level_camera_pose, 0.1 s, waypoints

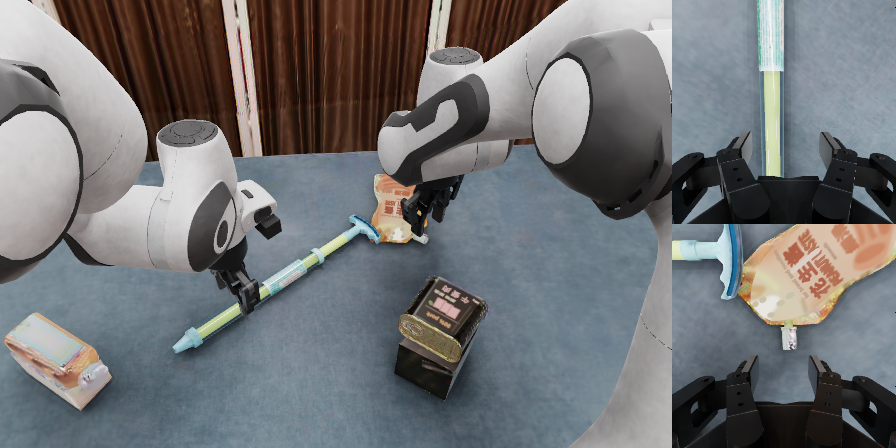R 167 735 690, 1 100 -1, 76 0 66, 45. L -160 735 529, 3 100 2, 65 -1 -76, 60. Camera 814, 0 73 68, 100 0 0
R542684422501600499576500566045 L460684382503600502565499424060

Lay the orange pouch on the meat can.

R540687426500600500572501569045 L455687383501600500565500424060
